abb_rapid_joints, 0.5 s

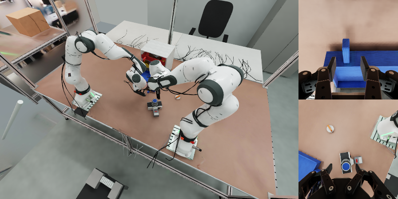R joints 57 -14 5 -148 -6 128 132, 202 -184 180, 4 -14 -99, -92 -40 2, 85. L joints -46 27 -22 -118 63 140 67, 295 -27 85, 50 -3 -87, 6 100 1, 45. Camera -466 -403 1069, 53 25 -81, 43 -90 0
T_ROB_R: MoveAbsJ [57.4,-14.0,4.9,-148.3,-5.7,127.9,132.0], vmax, fine, tool0;
T_ROB_R: g_MoveTo 85.2;
T_ROB_L: MoveAbsJ [-46.3,26.8,-22.3,-118.2,62.9,139.8,67.0], vmax, fine, tool0;
T_ROB_L: g_MoveTo 45.5;

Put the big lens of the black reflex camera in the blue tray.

T_ROB_R: MoveAbsJ [59.6,-14.1,4.0,-151.9,0.0,136.6,127.6], vmax, fine, tool0;
T_ROB_R: g_MoveTo 85.5;
